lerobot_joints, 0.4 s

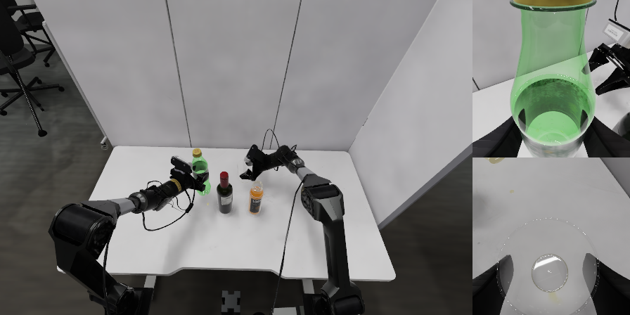R joints 13 140 -109 47 49 -84, 510 -51 74, 21 66 -72, 94 -33 -3, 71. L joints -20 96 -43 25 -28 -18, 412 128 178, 78 -47 -41, -51 -86 2, 55. Camera -120 -18 898, 65 1 -76, 3 -100 1
{"right_j1.pos": 13.1, "right_j2.pos": 140.3, "right_j3.pos": -109.0, "right_j4.pos": 47.3, "right_j5.pos": 49.2, "right_j6.pos": -84.1, "right_grip.pos": 71, "left_j1.pos": -19.6, "left_j2.pos": 96.0, "left_j3.pos": -42.5, "left_j4.pos": 25.0, "left_j5.pos": -27.6, "left_j6.pos": -18.0, "left_grip.pos": 55}

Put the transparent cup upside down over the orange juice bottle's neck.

{"right_j1.pos": 13.2, "right_j2.pos": 138.8, "right_j3.pos": -110.3, "right_j4.pos": 46.3, "right_j5.pos": 51.1, "right_j6.pos": -81.9, "right_grip.pos": 68, "left_j1.pos": -24.2, "left_j2.pos": 91.2, "left_j3.pos": -30.5, "left_j4.pos": 3.9, "left_j5.pos": -33.0, "left_j6.pos": -2.0, "left_grip.pos": 30}
